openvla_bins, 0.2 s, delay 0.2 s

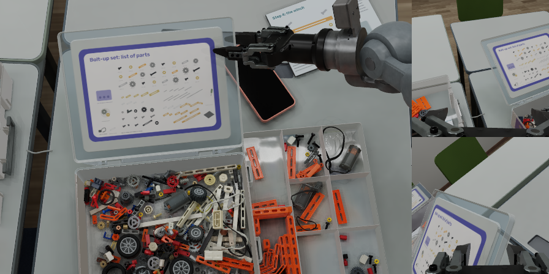R 33 -160 1170, -88 -11 47, 45 -54 72, 46. L -366 132 906, 27 -55 79, 94 32 -10, 101. Camera 1223, 0 -32 -95

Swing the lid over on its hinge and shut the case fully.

131 140 105 153 129 111 83 128 128 128 128 128 128 255
